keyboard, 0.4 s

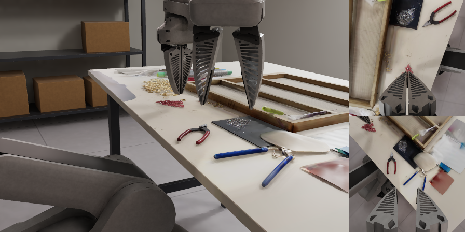R 83 138 592, 5 99 13, 93 0 -36, 67. L 11 205 971, -1 100 0, -78 -1 -62, 1. Camera 249, 0 27 96, 100 0 0

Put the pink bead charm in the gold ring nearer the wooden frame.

L> d5 r4 w25 x1
